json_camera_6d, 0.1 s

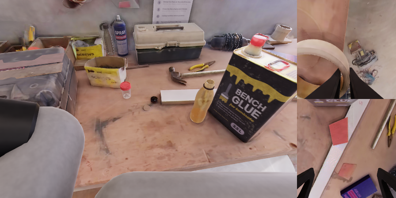R 449 -207 370, -20 62 76, -48 -74 47, 89. L -615 245 300, 1 69 73, 27 70 -66, 12. Base. Camera 439, 0 -70 -71
{"right": {"position": [0.449, -0.207, 0.370], "rotation": [-0.853, 0.274, -0.444, -0.483, -0.736, 0.474], "gripper": 0.089}, "left": {"position": [-0.615, 0.245, 0.300], "rotation": [0.962, -0.204, 0.184, 0.274, 0.697, -0.663], "gripper": 0.012}, "base": [0.000, 0.000, 0.000]}

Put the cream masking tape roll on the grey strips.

{"right": {"position": [0.449, -0.207, 0.370], "rotation": [-0.853, 0.275, -0.443, -0.483, -0.736, 0.474], "gripper": 0.089}, "left": {"position": [-0.602, 0.220, 0.285], "rotation": [0.972, -0.164, 0.166, 0.232, 0.758, -0.610], "gripper": 0.000}, "base": [0.000, 0.000, 0.000]}
